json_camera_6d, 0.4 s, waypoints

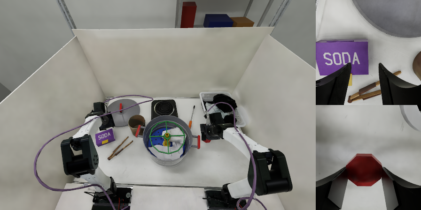R 327 218 851, -2 26 97, 100 -6 3, 56. L -343 153 892, -16 22 96, 93 -30 22, 46. Camera 873, -2 -65 -76
{"right": {"position": [0.327, 0.218, 0.851], "rotation": [-0.068, -0.965, 0.253, 0.998, -0.062, 0.033], "gripper": 0.056}, "left": {"position": [-0.343, 0.153, 0.892], "rotation": [-0.337, -0.928, 0.157, 0.928, -0.300, 0.219], "gripper": 0.046}}

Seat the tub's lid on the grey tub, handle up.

{"right": {"position": [0.307, 0.141, 0.757], "rotation": [-0.173, -0.957, 0.232, 0.982, -0.150, 0.110], "gripper": 0.039}, "left": {"position": [-0.312, 0.065, 0.973], "rotation": [-0.150, -0.965, -0.215, 0.977, -0.177, 0.114], "gripper": 0.050}}
